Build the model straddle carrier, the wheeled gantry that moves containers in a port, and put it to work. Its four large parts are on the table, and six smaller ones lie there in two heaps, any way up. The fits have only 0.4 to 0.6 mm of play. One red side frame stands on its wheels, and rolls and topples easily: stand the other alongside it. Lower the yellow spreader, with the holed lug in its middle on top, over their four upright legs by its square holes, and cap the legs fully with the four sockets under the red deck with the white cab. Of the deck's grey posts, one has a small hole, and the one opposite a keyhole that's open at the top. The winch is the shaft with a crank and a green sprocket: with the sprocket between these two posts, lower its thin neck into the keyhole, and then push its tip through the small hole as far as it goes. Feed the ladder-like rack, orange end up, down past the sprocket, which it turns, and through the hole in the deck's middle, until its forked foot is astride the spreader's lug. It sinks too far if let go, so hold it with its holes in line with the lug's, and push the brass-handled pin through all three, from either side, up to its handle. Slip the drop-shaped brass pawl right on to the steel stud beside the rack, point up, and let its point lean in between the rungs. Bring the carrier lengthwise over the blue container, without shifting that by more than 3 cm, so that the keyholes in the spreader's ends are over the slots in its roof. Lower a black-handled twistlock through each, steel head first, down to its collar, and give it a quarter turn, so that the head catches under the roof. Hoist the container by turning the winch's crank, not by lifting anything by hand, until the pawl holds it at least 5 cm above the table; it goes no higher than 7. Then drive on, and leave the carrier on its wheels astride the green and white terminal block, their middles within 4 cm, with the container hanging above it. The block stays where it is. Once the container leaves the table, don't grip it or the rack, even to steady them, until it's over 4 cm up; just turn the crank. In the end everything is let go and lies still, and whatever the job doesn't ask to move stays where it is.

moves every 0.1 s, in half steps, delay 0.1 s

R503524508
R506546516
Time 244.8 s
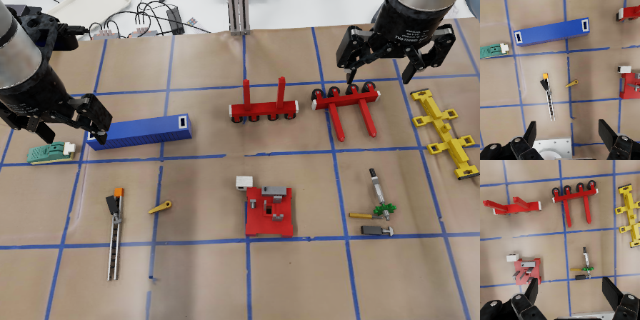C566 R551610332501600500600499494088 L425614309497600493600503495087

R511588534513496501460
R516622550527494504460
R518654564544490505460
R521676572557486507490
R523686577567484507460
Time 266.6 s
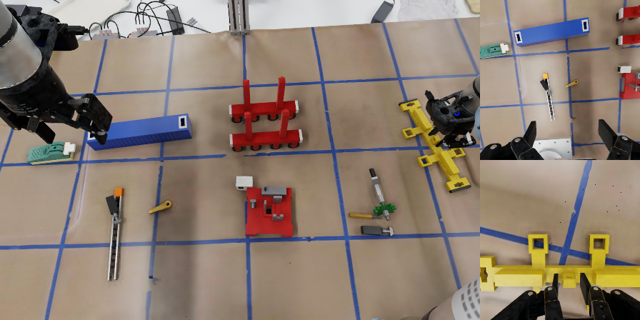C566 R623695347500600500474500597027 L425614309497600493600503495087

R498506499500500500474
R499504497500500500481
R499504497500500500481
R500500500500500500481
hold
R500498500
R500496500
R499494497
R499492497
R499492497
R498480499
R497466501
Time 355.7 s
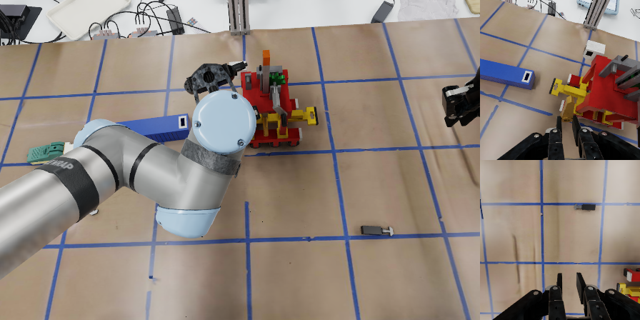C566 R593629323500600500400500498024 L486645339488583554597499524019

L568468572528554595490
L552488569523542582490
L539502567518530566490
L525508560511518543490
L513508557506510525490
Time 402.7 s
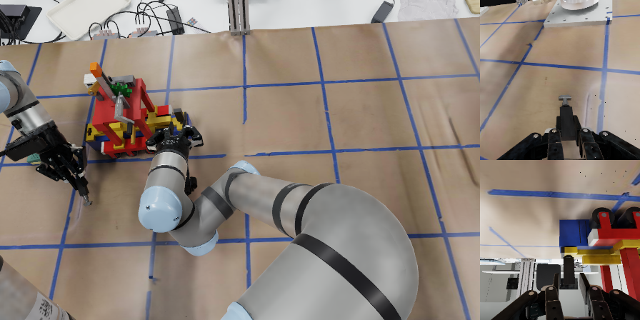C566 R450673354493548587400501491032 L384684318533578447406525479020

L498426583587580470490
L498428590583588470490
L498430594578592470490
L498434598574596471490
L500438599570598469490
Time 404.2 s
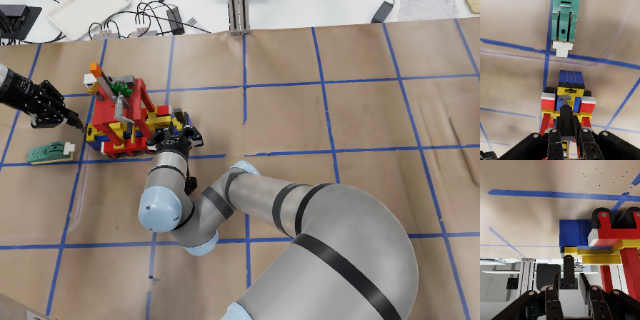C566 R450673354493548587400501491032 L384665354545589503486503599020

L498512508511510496490
L498508504505504498490
L499506502
L500506500
L500504500
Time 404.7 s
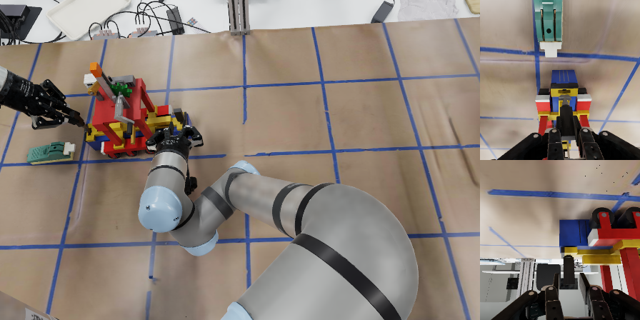C566 R450673354493548587400501491032 L384666355547588506490499599020

hold
hold
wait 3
L500508500
L500516500498500499490
L500524500
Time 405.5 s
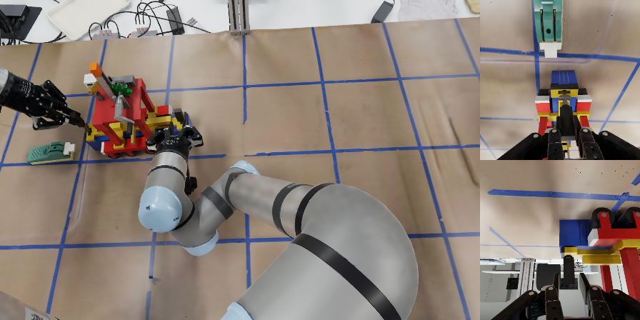C566 R450673354493548587400501491032 L384667355547588506490499599020

L500528500
L500528500
L500528500
L500526500
L500524500
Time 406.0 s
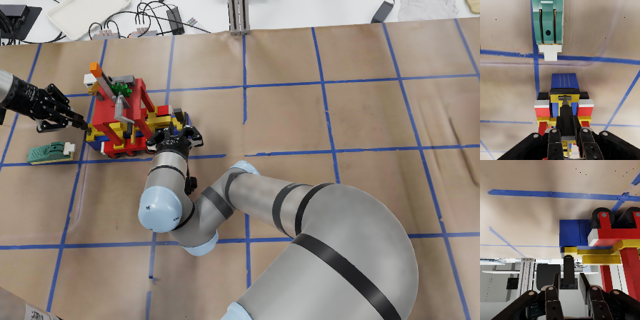C566 R450673354493548587400501491032 L384671355547588505490500599020

L500522500
L500520500
L500518500
L500518500
L500516500
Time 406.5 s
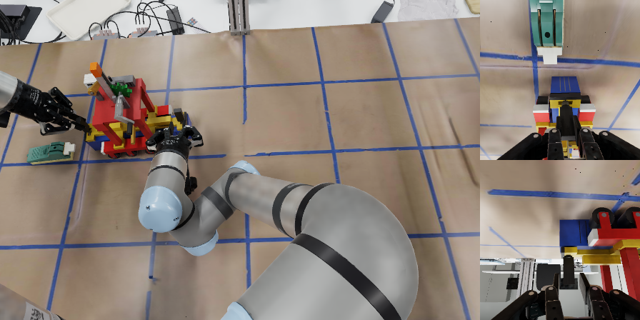C566 R450673354493548587400501491032 L384674355547588505490500599020

L500516500
L500512500
L500508500
L500506500
hold
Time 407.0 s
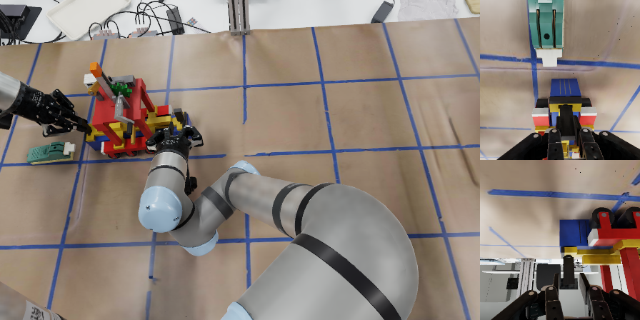C566 R450673354493548587400501491032 L384676355547588505490500599020

hold
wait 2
L500498500500488500490
L500498500500476500490
L500498500500458500490
L500496500500446500490
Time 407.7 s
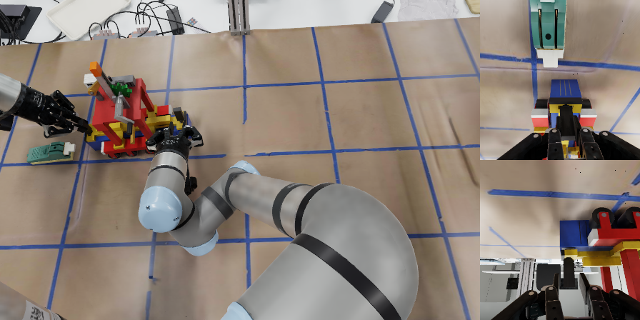C566 R450673354493548587400501491032 L384676355547588508484500599020

L500496500501436498490
L500496500501430498490
L500496500501428498490
L500496500501426498490
L500496500500426500490
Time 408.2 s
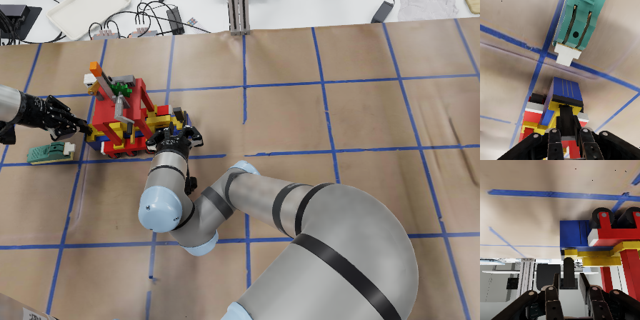C566 R450673354493548587400501491032 L384676356542588523452500587020

L500496500500426500490
L500496500502426501490
L500496500502426501490
L500496500502426501490
L498496499503426499490
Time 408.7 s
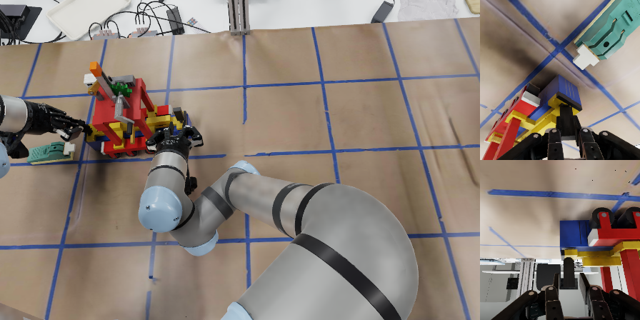C566 R450673354493548587400501491032 L384676356529588537422499563020

L498496499501426498490
L498496499501426498490
L500496500501426498490
L500496500500426500490
L500496500502426501490
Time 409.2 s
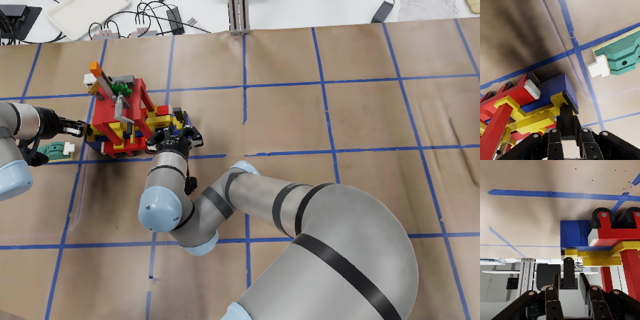C566 R450673354493548587400501491032 L384676356513588546404500529020

L500496500502426501490
L500496500502436501490
L500496500502444501490
L500498500501462498490
L500498500501476498490
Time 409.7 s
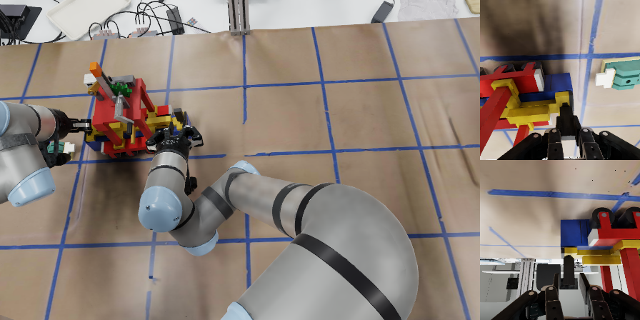C566 R450673354493548587400501491032 L383676356497588548400499495020

L500498500501486498490
L500500500500494500490
hold
hold
hold
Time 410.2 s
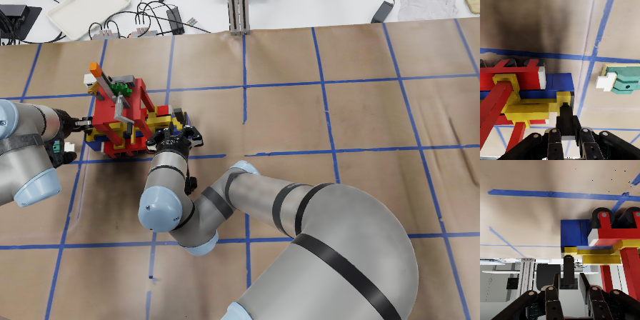C566 R450673354493548587400501491032 L383676356494588548401499490020

hold
hold
L500498500500500500514
L500498500500500500512
L500498500500500500512
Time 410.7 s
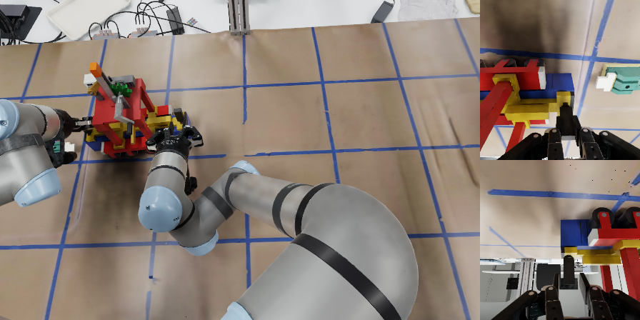C566 R450673354493548587400501491032 L383676356494588548401499490020

L500498500500500500512
L501486494500500500511
L501474487
L503456479
L503444470
